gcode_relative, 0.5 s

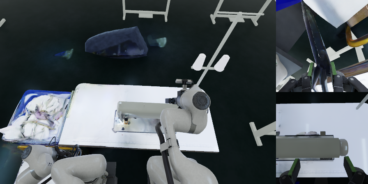R 353 -283 398, 49 1 -87, 0 -100 -1, 90. L 95 394 30, 7 -34 -94, 70 68 -20, 37. Camera -98 -36 1197, 54 -2 -84, 0 -100 2

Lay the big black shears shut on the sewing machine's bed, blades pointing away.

T2 G91 G1 X15.2 Y-29.4 Z-6.6 A-2.1 B-2.1 C-4.6 S0.2
